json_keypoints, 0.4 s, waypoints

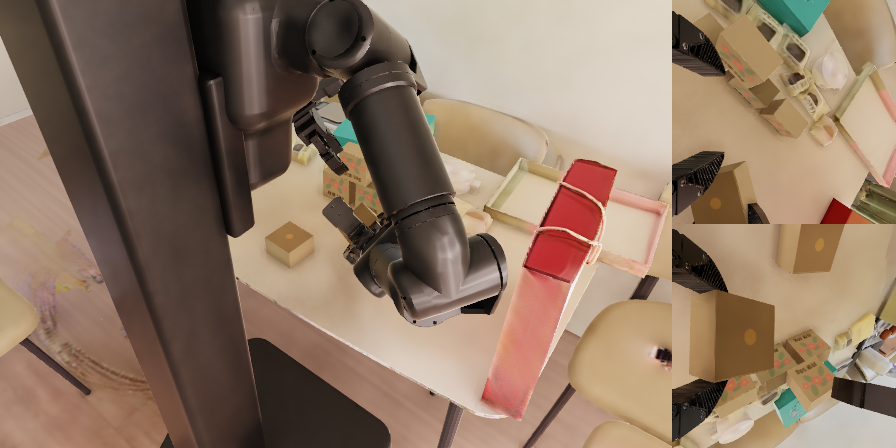R 241 -94 110, 66 53 -54, 74 -31 60, 86. L 330 48 205, 42 -40 -82, -69 -72 0, 83. Camera -519 -587 905, 61 47 -65, 61 -79 0
{"right": {"points": [162.2, -156.9, 174.4, 202.1, -76.8, 78.4, 280.4, -110.2, 141.7]}, "left": {"points": [280.3, 96.2, 303.4, 294.5, 11.2, 205.3, 366.0, 85.7, 205.4]}}

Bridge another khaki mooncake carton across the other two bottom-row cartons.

{"right": {"points": [167.5, -149.4, 189.7, 207.4, -81.3, 85.7, 278.7, -87.9, 159.7]}, "left": {"points": [283.4, 95.1, 311.6, 271.7, 16.2, 210.1, 354.3, 63.2, 208.7]}}
